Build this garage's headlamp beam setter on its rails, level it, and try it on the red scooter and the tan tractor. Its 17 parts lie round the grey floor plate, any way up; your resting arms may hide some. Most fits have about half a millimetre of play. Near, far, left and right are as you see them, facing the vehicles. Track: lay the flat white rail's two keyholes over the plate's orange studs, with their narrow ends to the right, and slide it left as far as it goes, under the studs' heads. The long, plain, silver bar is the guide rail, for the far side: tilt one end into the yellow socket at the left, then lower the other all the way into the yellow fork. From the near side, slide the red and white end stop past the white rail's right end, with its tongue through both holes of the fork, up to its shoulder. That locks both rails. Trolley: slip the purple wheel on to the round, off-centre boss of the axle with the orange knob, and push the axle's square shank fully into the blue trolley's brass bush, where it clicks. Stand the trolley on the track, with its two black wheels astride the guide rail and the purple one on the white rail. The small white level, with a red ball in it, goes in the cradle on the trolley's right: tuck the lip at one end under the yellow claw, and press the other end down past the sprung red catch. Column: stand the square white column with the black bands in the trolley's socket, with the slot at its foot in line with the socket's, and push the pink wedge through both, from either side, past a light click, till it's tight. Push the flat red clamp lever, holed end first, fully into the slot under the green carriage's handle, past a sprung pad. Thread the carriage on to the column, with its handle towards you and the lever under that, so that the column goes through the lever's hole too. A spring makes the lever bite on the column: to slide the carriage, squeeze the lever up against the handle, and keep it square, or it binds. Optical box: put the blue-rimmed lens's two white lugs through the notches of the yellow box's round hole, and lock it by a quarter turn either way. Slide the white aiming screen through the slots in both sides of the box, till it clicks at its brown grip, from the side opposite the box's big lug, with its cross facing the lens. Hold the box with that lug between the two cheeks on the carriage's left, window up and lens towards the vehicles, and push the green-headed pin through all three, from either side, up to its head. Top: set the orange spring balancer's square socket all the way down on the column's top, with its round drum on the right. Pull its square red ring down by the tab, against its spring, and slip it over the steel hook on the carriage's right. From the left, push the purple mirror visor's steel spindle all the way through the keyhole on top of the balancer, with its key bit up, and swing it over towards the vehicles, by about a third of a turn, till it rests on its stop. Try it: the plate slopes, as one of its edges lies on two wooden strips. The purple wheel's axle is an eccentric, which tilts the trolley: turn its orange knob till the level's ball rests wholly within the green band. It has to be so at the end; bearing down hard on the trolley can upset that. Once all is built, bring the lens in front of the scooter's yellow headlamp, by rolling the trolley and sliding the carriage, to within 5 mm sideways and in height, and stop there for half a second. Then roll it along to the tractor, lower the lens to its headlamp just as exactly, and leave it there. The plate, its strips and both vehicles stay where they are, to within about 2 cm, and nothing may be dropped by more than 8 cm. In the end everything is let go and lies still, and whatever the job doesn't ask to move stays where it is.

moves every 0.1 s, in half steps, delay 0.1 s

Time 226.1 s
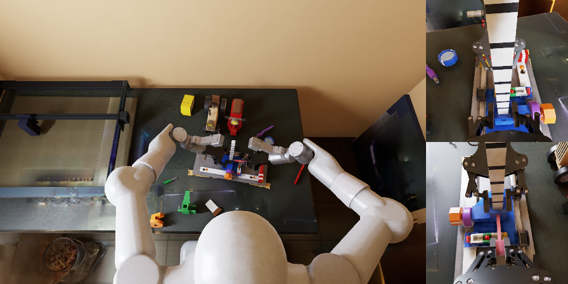C565 R533785363426566512517501599012e621708293 L522783365586549486483500401026e443709313

hold
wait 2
R492498501
R484498502
R480496504
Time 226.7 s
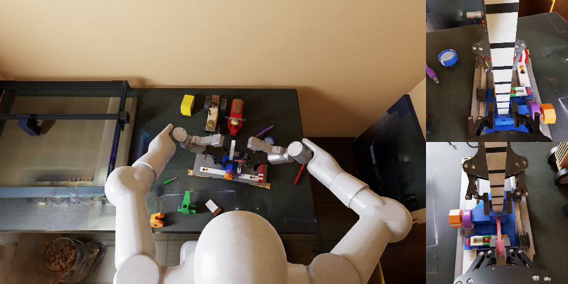C565 R532785364426566512517501599012e621708294 L522783365586549486483500401026e443709313

R478498504
R486498501
R488500501
R488500503
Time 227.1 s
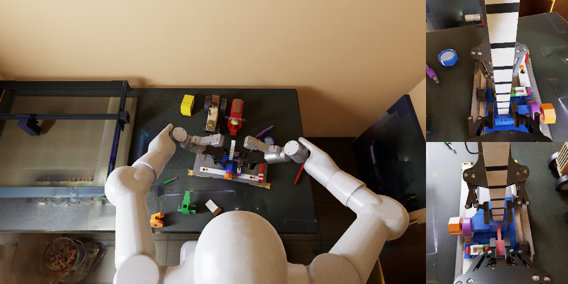C565 R529784364426566512517501599012e619708295 L522783365586549486483500401026e443709313

R488500501
R488500501
R486500503
R486500503
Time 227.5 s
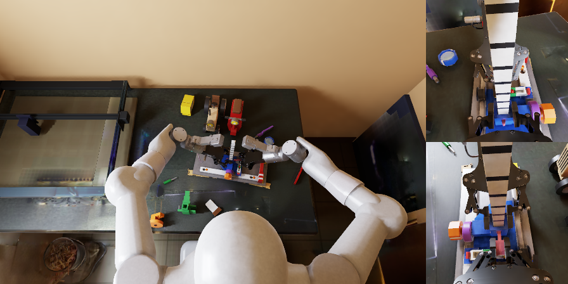C565 R527784365426566512517501599012e619708296 L522783365586549486483500401026e443709313

R490500501
R492500499
R494500499
R494500501
R494500501
R494500499
R494500499
R494500501
R494500501
R494500499
R494500499
R494500501
R494500501
R492500501
R488500501
R490500501 L504502498
R492500499 L504502498
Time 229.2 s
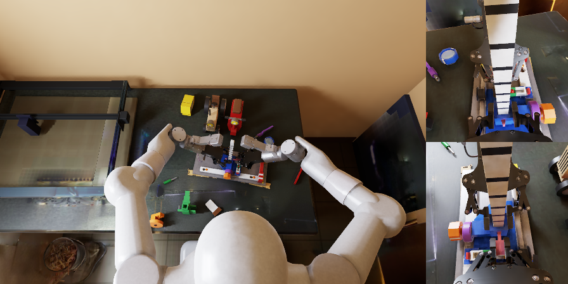C565 R526784365426566512517501599012e618708296 L521783366586550486484500401026e442708313

R492500499 L504502498
R492500499 L504502498
R492500499 L504502498
R492500499 L504502498
R492500499 L506502499
R492500499 L506502499
R492500499 L504502498
R492500499 L504502498
R492500499 L506502499
R492500499 L506502499
R492500499 L506502499
R496500500 L504500498
R498500500 L502500500
R498500500502498500514 L500500500500500500514
R498500500502498500508 L502500498500500500511
R498500500500500500505 L502500498500500500509
hold
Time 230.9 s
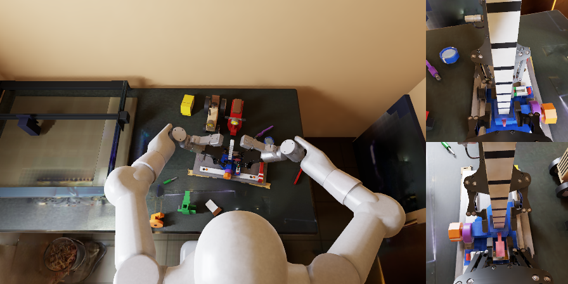C565 R526784365426566512516500599020e618708297 L521783366585550486484500401035e442708313

hold
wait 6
R522480496 L473484506
R545460492 L449470509
R546462498 L452470516
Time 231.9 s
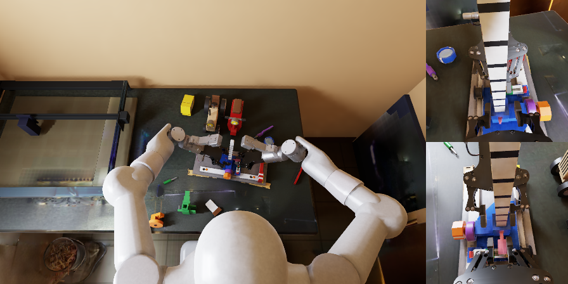C565 R528782364426566511516501599019e619708296 L518782365585550485483499401036e440707312

R524478504 L461478486502498504500
R504492502 L460482458501498510500
L447482449500498516500
L469486467501500510500
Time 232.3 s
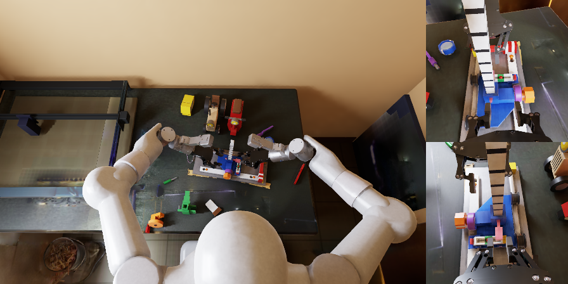C565 R532779364426566512516501599019e622705293 L509778361583555487485499401036e429699310

L469484467501500506500e450472475
L460484456503498510500e439468464
L450476453503496510500
L473480471
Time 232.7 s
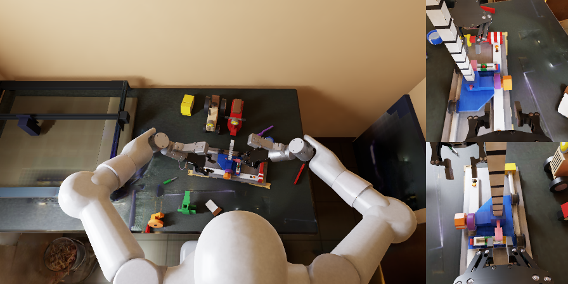C565 R532779364426566512516501599019e622705293 L501775353578561488486499401036e417692304

L469486469501498506500
L460484458501498510500
L448478451501498510500
L469484471501500506500
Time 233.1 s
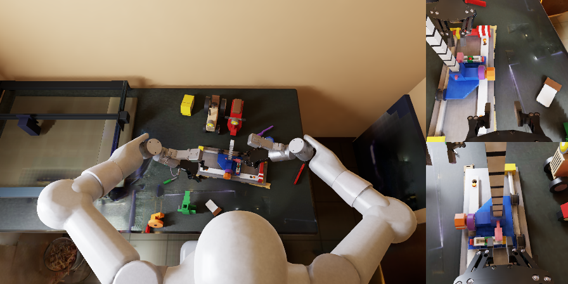C565 R532779364426566512516501599019e622705293 L493772345575566489487499401036e409686297

L469486469501498506500
L460484456501498510500e457490446
L450480451501498510500e450492431
L473482471
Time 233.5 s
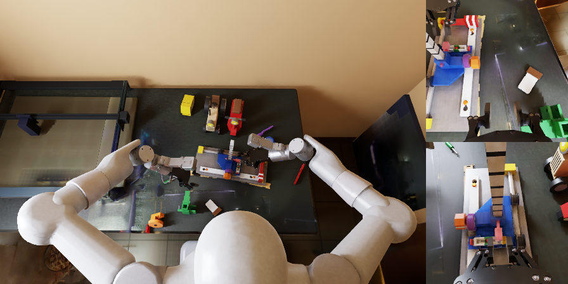C565 R532779364426566512516501599019e622705293 L485770336570571490488498401036e401682288

L473486471501498506500
L462486456503498510500
L453484447503496512500
L471488467501498506500
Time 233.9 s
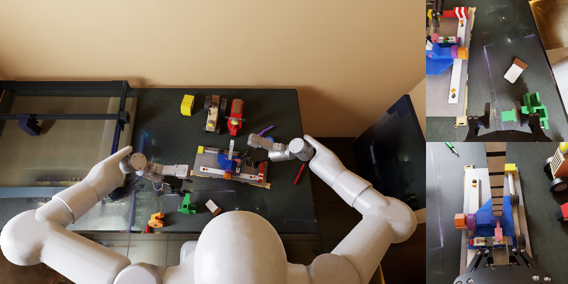C565 R532779364426566512516501599019e622705293 L478767328566575492489499401036e395681277

L475492469501498506500
L471496465501498510500
L471496463501498510500
L479496470503498508500e486516455
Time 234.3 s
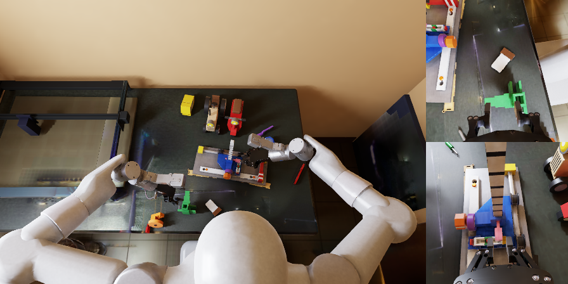C565 R532779364426566512516501599019e622705293 L471766321561579493491499400036e391681267

L484496476501498506500e489516463
L494504483499498508500
L497512488501498508500
L499512488501500508500
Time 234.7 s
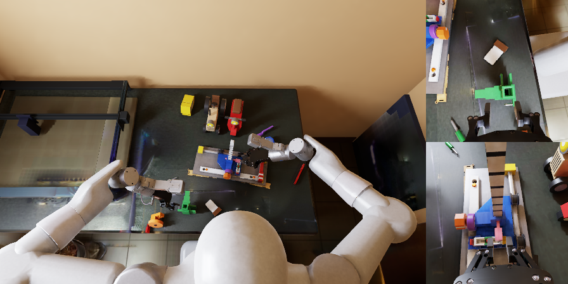C565 R532779364426566512516501599019e622705293 L468766317556583495492499400036e389683261

L499512488499500506500
L501512490499500506500
L499512490501498506500
L501510488501498506500
